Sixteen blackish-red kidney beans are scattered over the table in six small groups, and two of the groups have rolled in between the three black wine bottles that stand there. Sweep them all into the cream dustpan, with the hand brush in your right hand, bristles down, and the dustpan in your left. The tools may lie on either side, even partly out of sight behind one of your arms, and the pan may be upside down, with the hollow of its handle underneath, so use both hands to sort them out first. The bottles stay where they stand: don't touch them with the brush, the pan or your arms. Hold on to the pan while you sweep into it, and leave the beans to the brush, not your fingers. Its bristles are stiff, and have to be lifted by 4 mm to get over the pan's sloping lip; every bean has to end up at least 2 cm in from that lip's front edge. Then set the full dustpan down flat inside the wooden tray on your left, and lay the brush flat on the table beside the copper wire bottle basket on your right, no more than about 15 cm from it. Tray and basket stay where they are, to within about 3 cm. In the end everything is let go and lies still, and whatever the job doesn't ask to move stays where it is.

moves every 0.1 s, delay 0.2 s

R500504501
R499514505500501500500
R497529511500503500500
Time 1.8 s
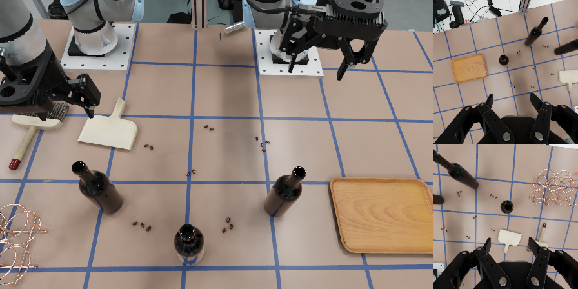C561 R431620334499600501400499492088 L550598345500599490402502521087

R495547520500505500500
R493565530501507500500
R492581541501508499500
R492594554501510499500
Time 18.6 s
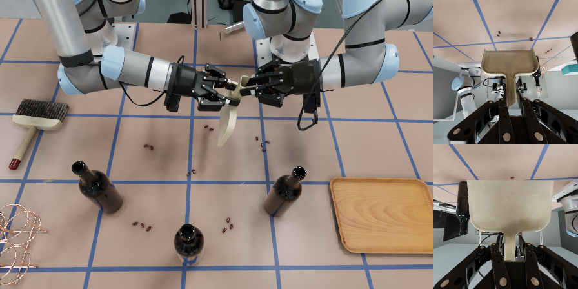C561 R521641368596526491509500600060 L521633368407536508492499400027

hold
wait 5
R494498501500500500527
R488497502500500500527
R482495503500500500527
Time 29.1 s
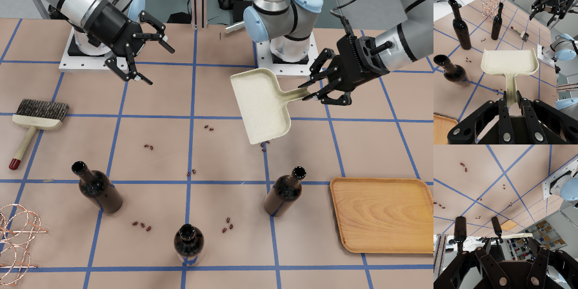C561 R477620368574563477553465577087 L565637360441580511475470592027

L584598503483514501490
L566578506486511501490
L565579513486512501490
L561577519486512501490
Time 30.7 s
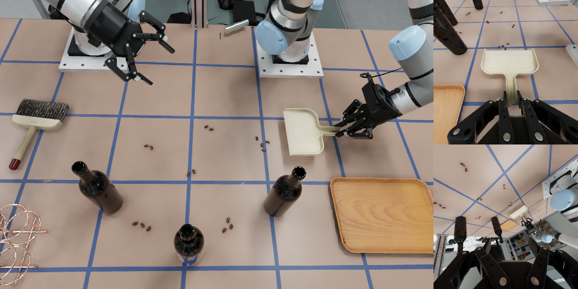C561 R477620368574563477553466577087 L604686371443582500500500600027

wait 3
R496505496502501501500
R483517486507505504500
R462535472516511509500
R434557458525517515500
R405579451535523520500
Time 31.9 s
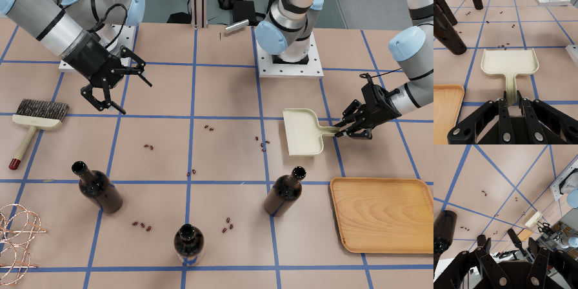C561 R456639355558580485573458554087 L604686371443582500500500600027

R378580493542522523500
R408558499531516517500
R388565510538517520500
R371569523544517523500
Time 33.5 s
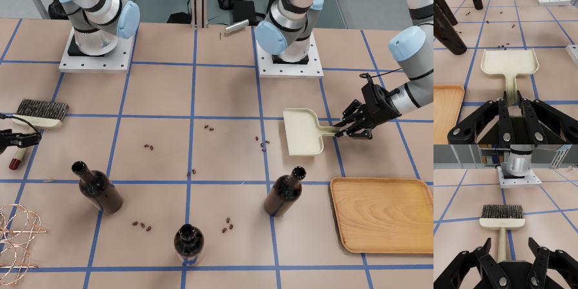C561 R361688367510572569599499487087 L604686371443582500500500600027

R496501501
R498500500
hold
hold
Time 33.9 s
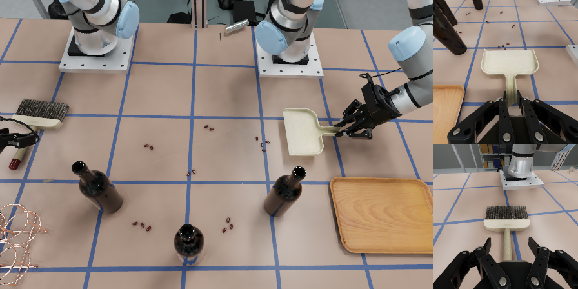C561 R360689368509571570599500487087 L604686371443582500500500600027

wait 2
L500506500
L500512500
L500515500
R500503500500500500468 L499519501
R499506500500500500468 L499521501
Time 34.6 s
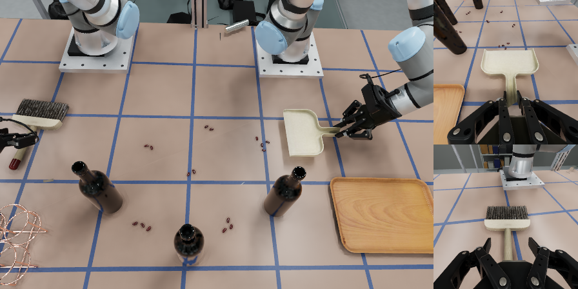C561 R360689368509571570599500487087 L604687370443582500500500600027

R499508500500500500468 L499521501
R498511501 L499518501
R498514501500499500480 L499516501
R498514501500499500484 L499513501
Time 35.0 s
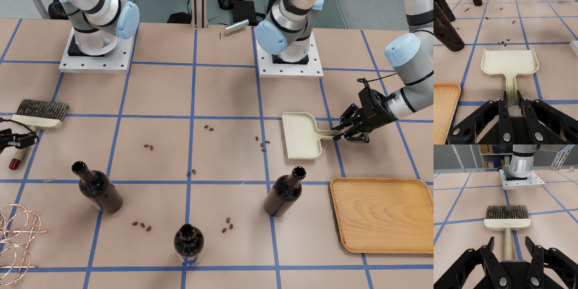C561 R359690368509571570599500487061 L604692370443582500500500600027

R499513501500499500490 L499512501
R499513501500499500490 L499508501500500500517
R499512501500500500490 L499506501500500500517
R500511501 L493505501500500500517
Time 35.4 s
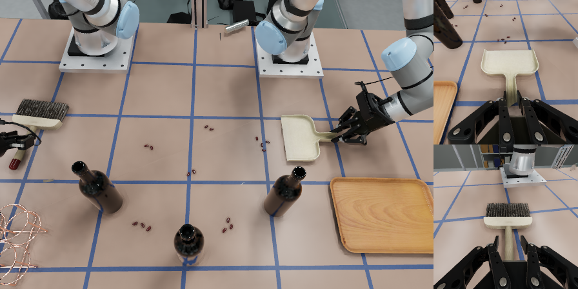C561 R359693368508571570599500488047 L604695370443582500500500600027

R500511501 L489506501500500501517
R500509501 L488505501500500501513
R500506501500500500460 L490504501500500501460
R500504501500500500460 L493503501500500500460
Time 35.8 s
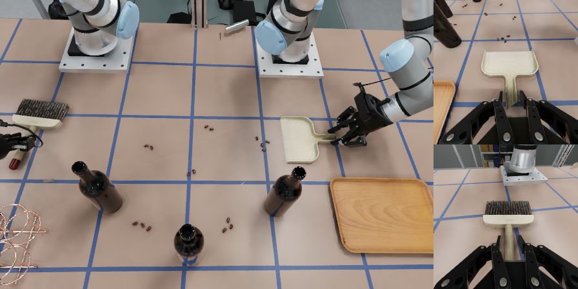C561 R359695368508571570599500488045 L603696370443582500500500600044

R500503501500500500460 L495502501500500500460
L497501501
R500501501500500500467 L498501500500500500469
R500501501500500500480 L498500500500500500473
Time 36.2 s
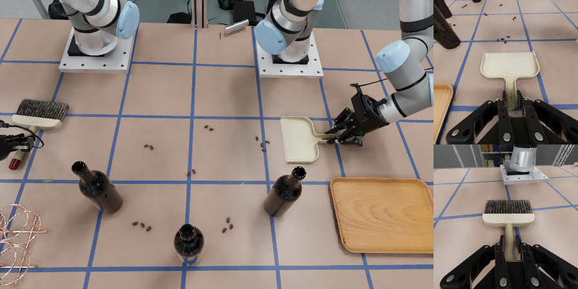C561 R359696368508571570599501488021 L601697370443582500500500600027

R500501500500500500480 L499500501500500500473
R500501500500500500480 L499500501500500500473
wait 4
R500496500
R500492500
R500489500
R500485500
R500484500
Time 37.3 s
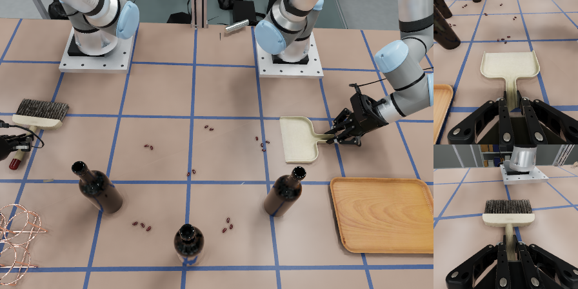C561 R359695368508571570599500488021 L601697370443582499500501600026

R500484499
R499487499
R499488499
R499489499
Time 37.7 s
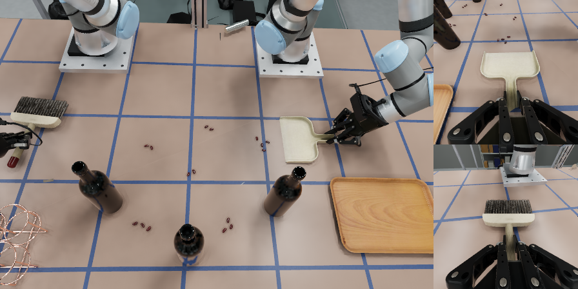C561 R359693368508571570599500488021 L601697370443582499500501600026

R499489499
R500489499
R500490499
R500491499
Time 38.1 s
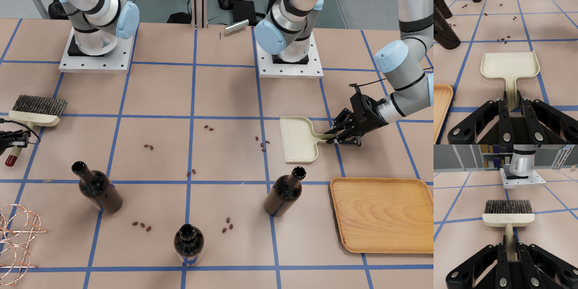C561 R359690368508571570599500488021 L601697370443582499500501600026

R500491499
R499492499
R499493499
R499493499
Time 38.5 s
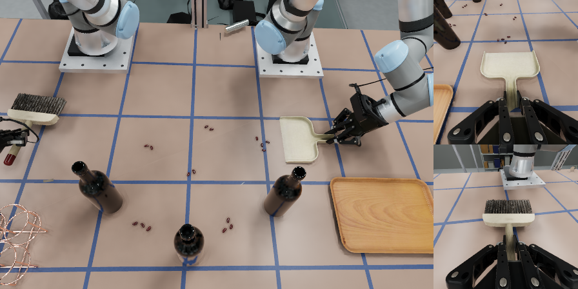C561 R359689368508571570599500488021 L601697370443582499500501600026

R499493499
R499493499
R500493499
R500493499
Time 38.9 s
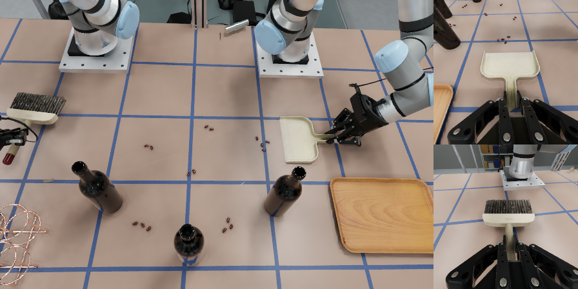C561 R359688368508571570599500488021 L601697370443582499500501600026

R500493499
R500494499
R500494499
R500494499
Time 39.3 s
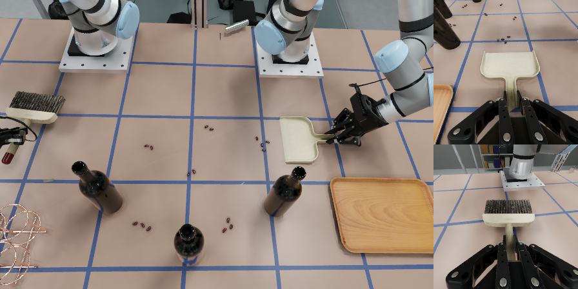C561 R359687368508571570599500488021 L601697370443582499500501600026

R499495499
R499496499
R499496499
R500497499
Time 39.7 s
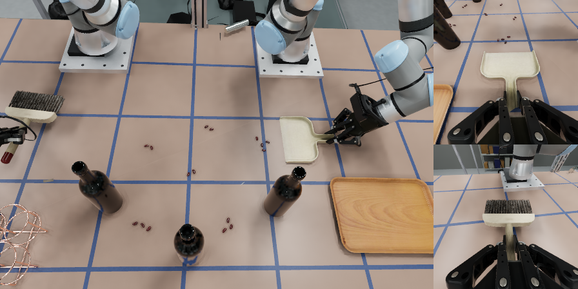C561 R359686368508571570599500488021 L601697370443582499500501600026

R500497499
R500498499
R500498500
hold
hold
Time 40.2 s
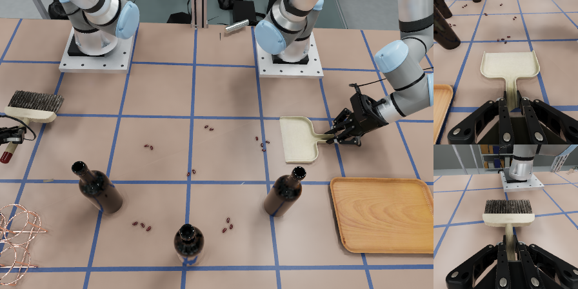C561 R359685368508571570599500488021 L601697370443582499500501600026

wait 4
R508498495498498501490
R529490480490495505490
R562477461479490511490
R601461444466485515490
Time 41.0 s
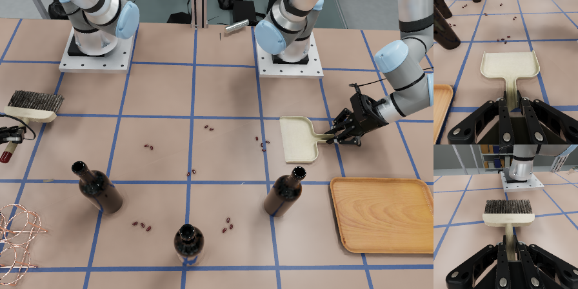C561 R360685367507572569599501489021 L601697370443582499500501600026

R590465452470487512490
R618452451462484511490
R590462466471488507490
R614450469464486505490
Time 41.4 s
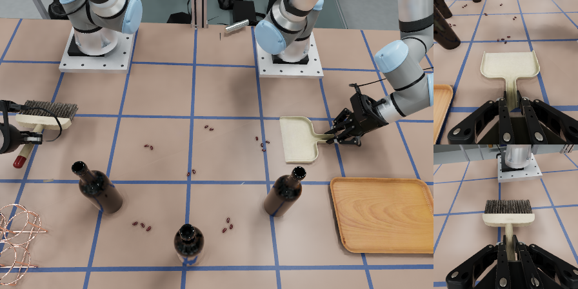C561 R384675355491588546599510500021 L601697370443582499500501600026

R629441477460484502490
R606451484467487501490
R607448493468487498490
R585458499474490497490
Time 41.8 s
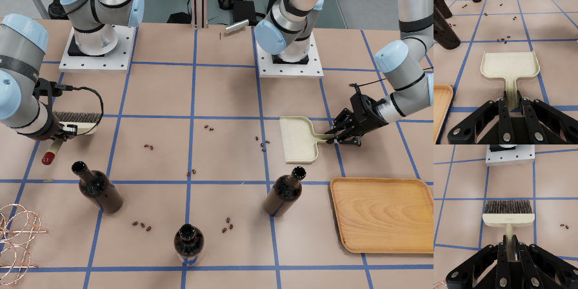C561 R408665350485597521599513507021 L601697370443582499500501600026

R561469501482493497490
R539480502488495498490
R521489501494497499490
R510495500497499499490
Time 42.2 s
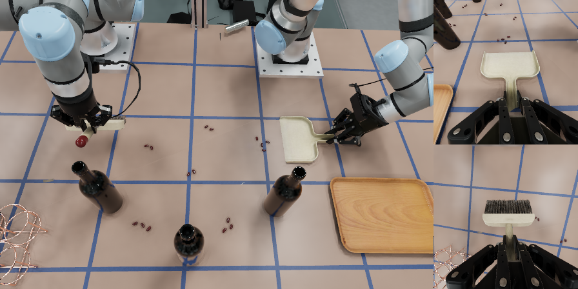C561 R428655351487599499598513513021 L601697370443582499500501600026

R505498500
R503499500
hold
hold
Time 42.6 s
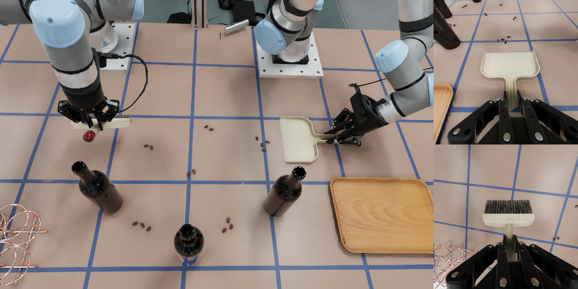C561 R429654351488599498598512513021 L601697370443582499500501600026

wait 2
R502500497499499500490
R509501491496498500490
R521502481492496499490
R536503471487494497490
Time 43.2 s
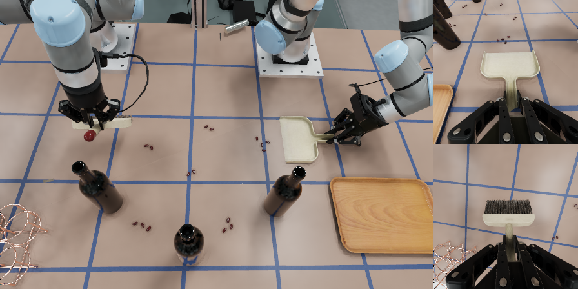C561 R430654351488599497598512513021 L601697370443582499500501600026

R553503462482491495490
R569500456478489493490
R583497454474487491490
R595492455471485490490
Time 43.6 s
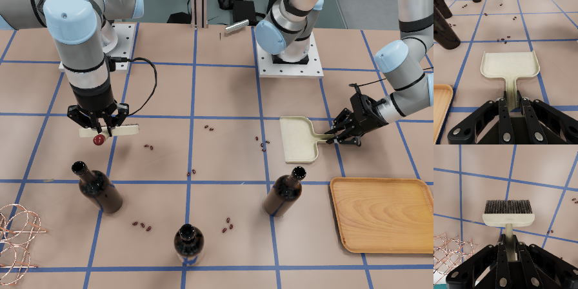C561 R442654342493598482598510518021 L601697370443582499500501600026

R605487460470484488490
R610482468469483487490
R611478478470483486490
R608475488471484485490
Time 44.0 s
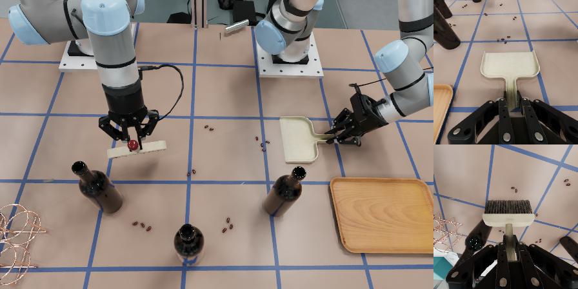C561 R463652334505592461596507527021 L601697370443582499500501600026

R600474497474485486490
R588475504477486487490
R572479507482488489490
R553484508487491491490
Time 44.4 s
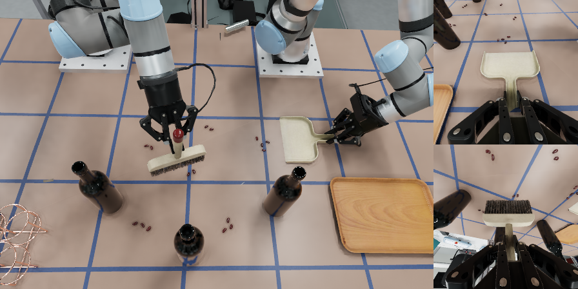C561 R489646332522579443592502539021 L601697370443582499500501600026

R534490506492494494490
R520495504495497497490
R510498502497498499490
R505500501
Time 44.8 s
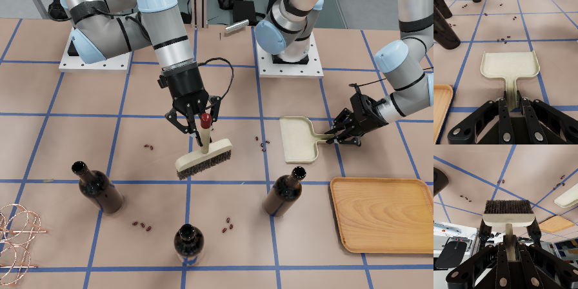C561 R501642334532571437589500545021 L601697370443582499500501600026

R502501500
hold
hold
hold
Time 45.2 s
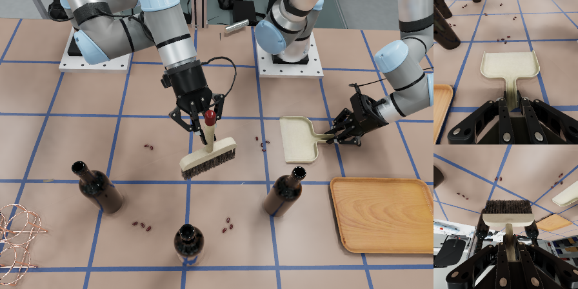C561 R502641334533570436589500546021 L601697370443582499500501600026

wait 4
R502503496
R504507491
R506509487
R508510483
